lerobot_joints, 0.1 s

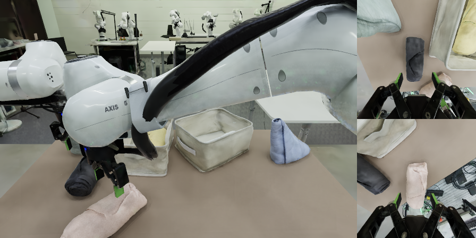R joints 37 23 32 -92 -12 111 111, 291 177 132, -1 -1 -100, -62 -78 2, 87. L joints 5 -13 -12 -134 -11 121 -4, 462 323 139, 1 -11 -99, 7 -99 11, 86. Camera -101 -14 556, 88 1 -48, 0 -100 0
{"right_j1.pos": 36.9, "right_j2.pos": 22.8, "right_j3.pos": 31.7, "right_j4.pos": -92.4, "right_j5.pos": -11.8, "right_j6.pos": 110.6, "right_j7.pos": 110.9, "right_grip.pos": 100, "left_j1.pos": 5.5, "left_j2.pos": -13.4, "left_j3.pos": -12.2, "left_j4.pos": -133.9, "left_j5.pos": -10.9, "left_j6.pos": 120.7, "left_j7.pos": -3.8, "left_grip.pos": 99}

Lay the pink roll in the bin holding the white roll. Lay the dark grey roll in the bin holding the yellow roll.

{"right_j1.pos": 37.6, "right_j2.pos": 23.5, "right_j3.pos": 31.9, "right_j4.pos": -91.8, "right_j5.pos": -11.9, "right_j6.pos": 110.8, "right_j7.pos": 111.1, "right_grip.pos": 100, "left_j1.pos": 5.5, "left_j2.pos": -13.7, "left_j3.pos": -11.9, "left_j4.pos": -134.9, "left_j5.pos": -11.1, "left_j6.pos": 121.3, "left_j7.pos": -3.2, "left_grip.pos": 100}
